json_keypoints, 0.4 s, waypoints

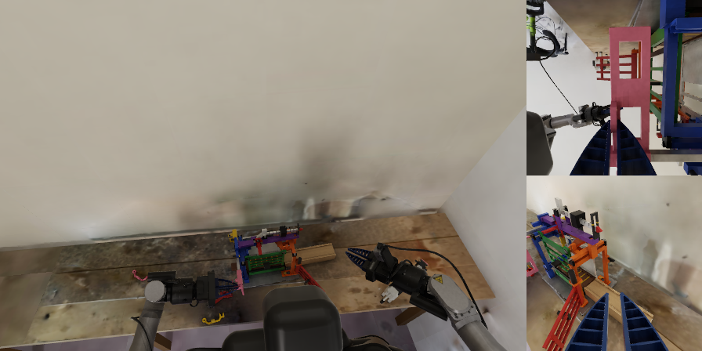R 329 -280 270, 67 67 -32, 70 -71 0, 12. L 289 145 162, 6 -96 -26, 100 7 -1, 6. Camera -65 41 1203, 65 -4 -76, -9 -100 -3
{"right": {"points": [248.2, -360.0, 308.9, 317.5, -268.6, 270.1, 340.1, -291.5, 270.0]}, "left": {"points": [280.9, 261.1, 193.2, 301.4, 146.3, 162.2, 275.9, 144.6, 162.3]}}

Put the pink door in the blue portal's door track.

{"right": {"points": [248.2, -359.8, 308.9, 317.7, -268.7, 270.0, 339.9, -291.1, 269.9]}, "left": {"points": [288.2, 261.5, 193.3, 306.1, 146.5, 162.2, 286.1, 145.1, 162.4]}}
